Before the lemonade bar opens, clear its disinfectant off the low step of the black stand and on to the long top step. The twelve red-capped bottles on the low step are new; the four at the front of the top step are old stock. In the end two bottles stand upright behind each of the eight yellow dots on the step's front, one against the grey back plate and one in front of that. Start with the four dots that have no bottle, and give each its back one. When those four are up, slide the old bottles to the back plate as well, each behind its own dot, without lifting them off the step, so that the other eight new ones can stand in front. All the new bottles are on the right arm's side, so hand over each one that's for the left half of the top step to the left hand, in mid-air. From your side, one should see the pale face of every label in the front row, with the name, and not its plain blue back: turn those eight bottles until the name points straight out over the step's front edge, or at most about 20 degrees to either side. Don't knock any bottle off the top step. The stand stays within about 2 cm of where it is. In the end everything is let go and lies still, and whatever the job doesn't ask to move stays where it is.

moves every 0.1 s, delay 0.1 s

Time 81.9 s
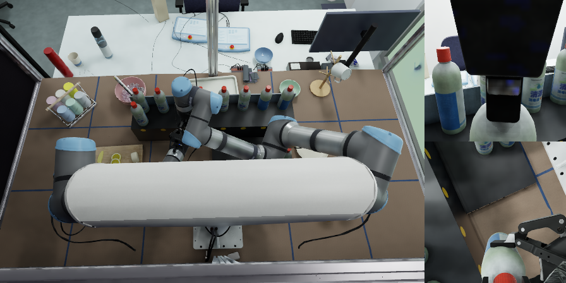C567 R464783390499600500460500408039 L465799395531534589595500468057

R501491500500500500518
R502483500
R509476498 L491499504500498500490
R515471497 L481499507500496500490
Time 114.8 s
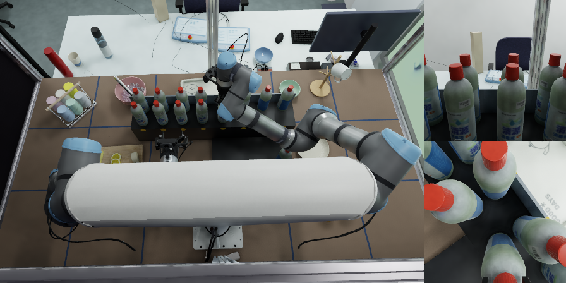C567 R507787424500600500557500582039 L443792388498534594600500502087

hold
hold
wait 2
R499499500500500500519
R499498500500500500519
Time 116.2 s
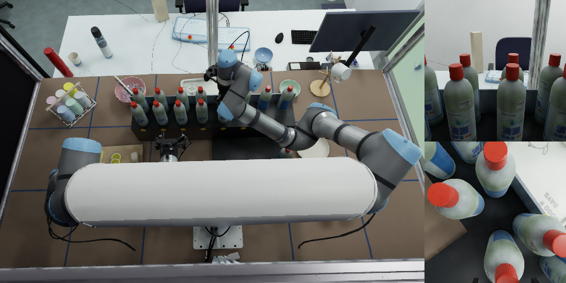C567 R508781422500600500557500582057 L443792388498534594600500502087

R535504454
R544519443500499500500
R551531432500498500500
R555538426500497500500
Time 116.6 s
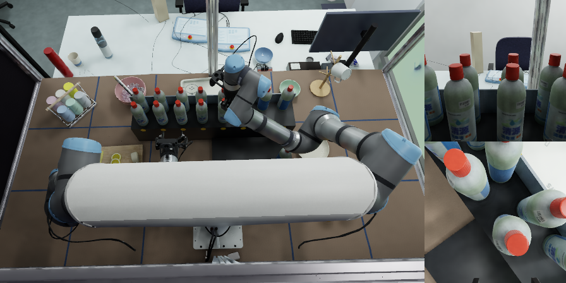C567 R517782411500600500557500582057 L443792388498534594600500502087

R559542422500496500500
R560543420500496500500
R561544419500496500500
R561543419500496500500
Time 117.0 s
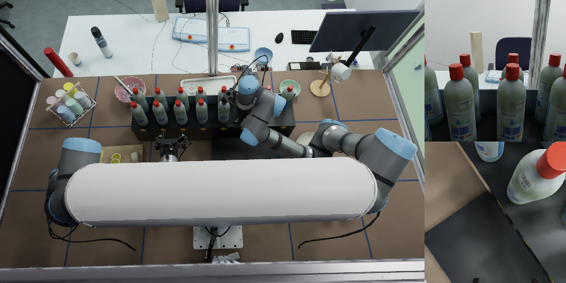C567 R529791395500600500554500584057 L443792388498534594600500502087

R561543419500496500500
R561543419500496500500
R559542420500496500500
R558541421500496500500
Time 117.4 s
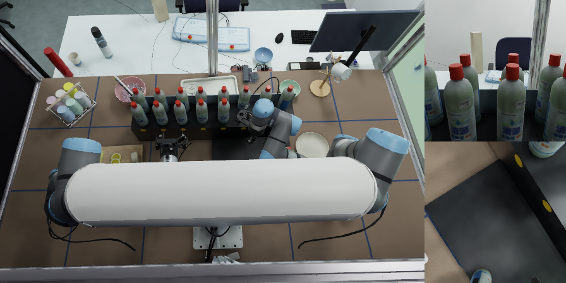C567 R544802376500600500551500586057 L443792388498534594600500502087

R553537428500497500500
R548533435500497501500
R540526447
R532521457
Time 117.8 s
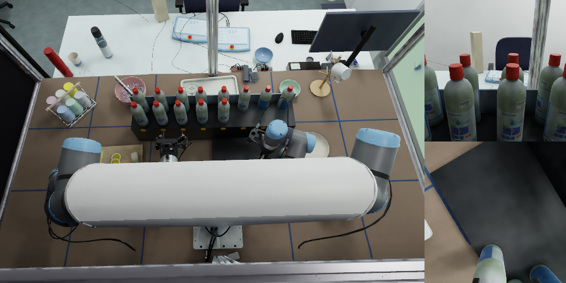C567 R559813357500600500549500587057 L443792388498534594600500502087

R522514470
R514508481
R508504490
R504502495
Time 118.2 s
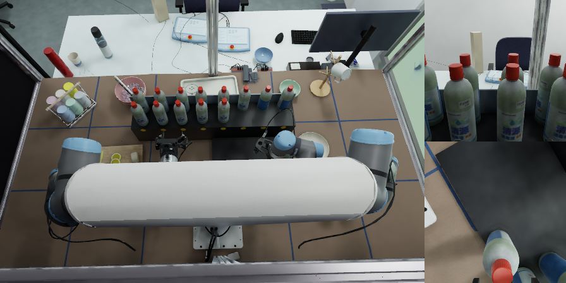C567 R564816351500600500548500588057 L443792388498534594600500502087

R502500497
hold
hold
hold
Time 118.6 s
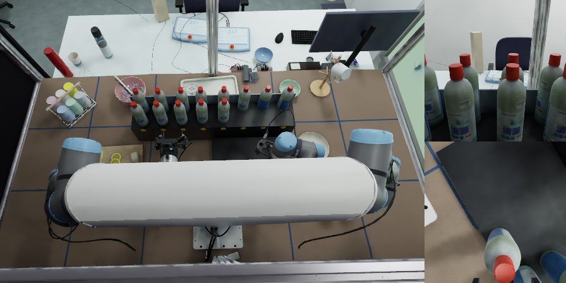C567 R565816350499600500548500588057 L443792388498534594600500502087

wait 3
R497507503
R494513504
R493521505
R494528504
R495528503
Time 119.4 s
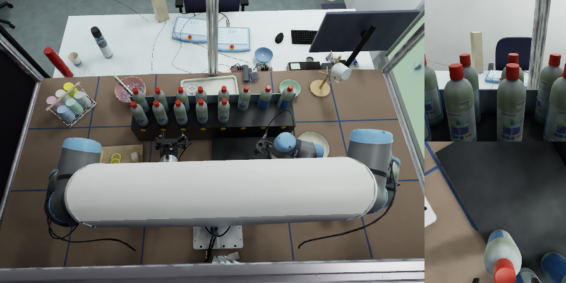C567 R564819350499600500548500588057 L443792388498534594600500502087

R498526502
R499519501
R500513500
R500507500
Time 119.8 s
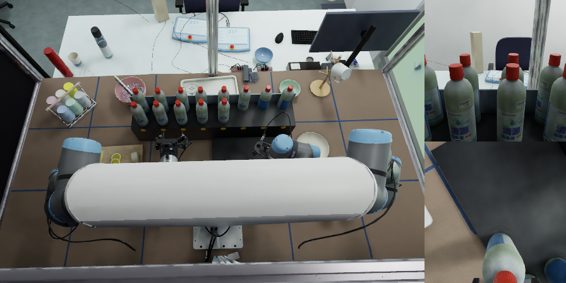C567 R563825351499600500548500588057 L443792388498534594600500502087

R501504500
R501503500
R501502500
hold
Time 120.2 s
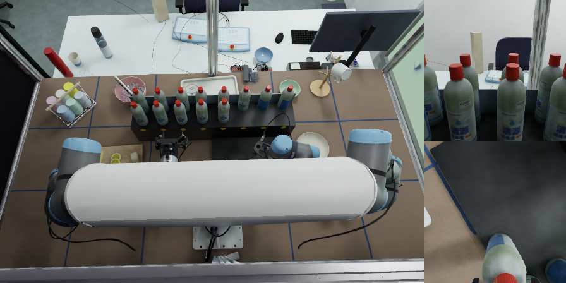C567 R563826351499600500548500588057 L443792388498534594600500502087

hold
hold
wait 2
R500499500500500500460
R500498500500500500460
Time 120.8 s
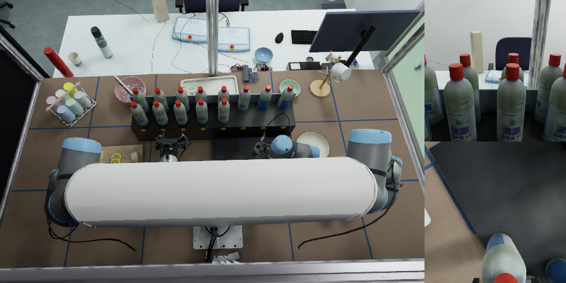C567 R563826351499600500548500588057 L443792388498534594600500502087

R500498500500500500460
hold
R499498500500500500460
R499498500500500500460
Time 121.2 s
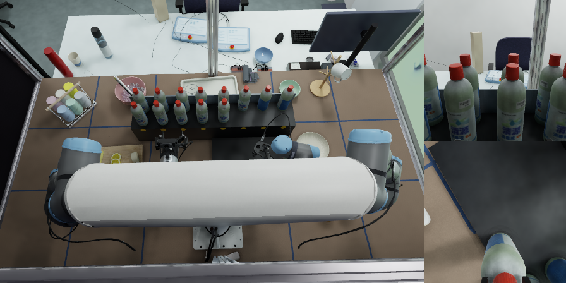C567 R563826351500600500548500588040 L443792388498534594600500502087

R499499500500500500460
R499499501500500500460
hold
hold
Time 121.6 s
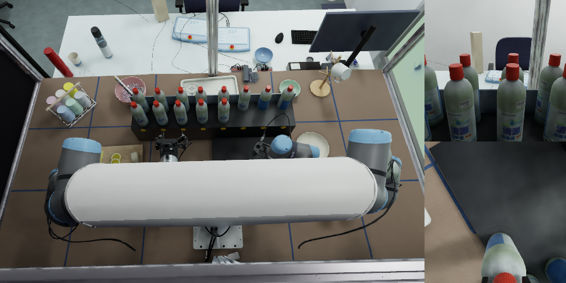C567 R563825351500600500548500588039 L443792388498534594600500502087

hold
R500492501
R500482501
R496464508500506500490
R493448514500512500490
R486440526500530500490
R481437537500547500490
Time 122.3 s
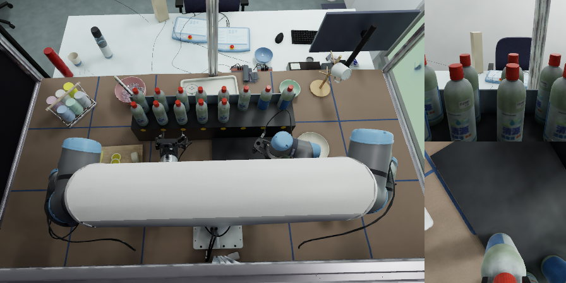C567 R562818352500600500552500586039 L443792388498534594600500502087

R476439546500561500490
R472442553500571500490
R471445556500576500490
R469447558500579500490
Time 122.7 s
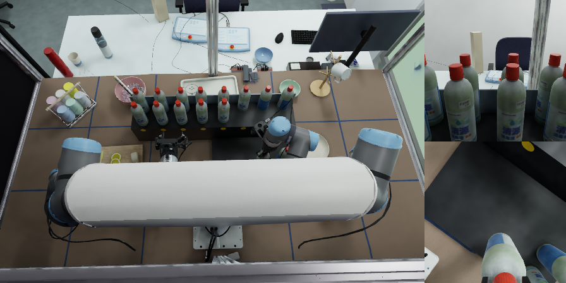C567 R556803363500600500584500554039 L443792388498534594600500502087

R469448560500580500490
R469448561500581500490
R470454565500581500490
R471458568500581500490
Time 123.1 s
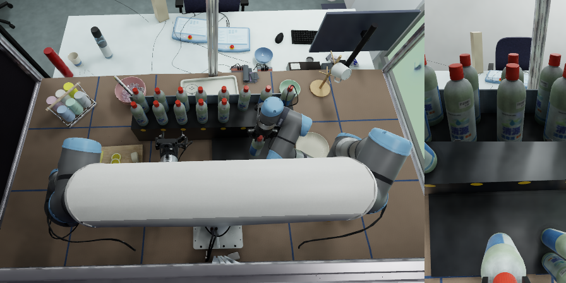C567 R548791377500600500600500490039 L443792388498534594600500502087

R474469573500581500490
R477479577500581500490
R480490581500579500490
R483499584500577501490
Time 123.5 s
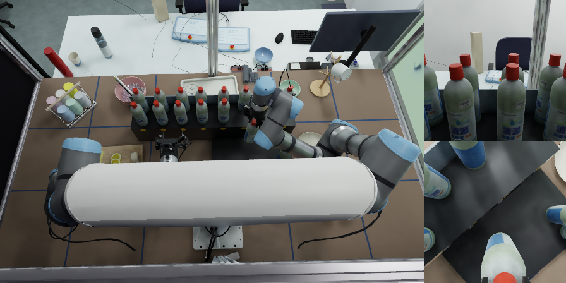C567 R541783394501600500571500430039 L443792388498534594600500502087

R486504582500561501490
R488508578500546501490
R490508566500528500490
R492507555500516500490
